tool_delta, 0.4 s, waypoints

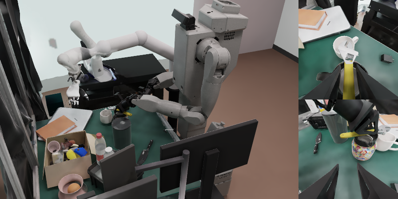R -75 1248 1752, -51 42 -76, -81 8 58, 44. L -233 1242 1691, -65 66 37, 50 0 87, 34. Camera 1388, 0 56 83, 100 0 0

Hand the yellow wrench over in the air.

R536476524508527538501 L497500500499500500501
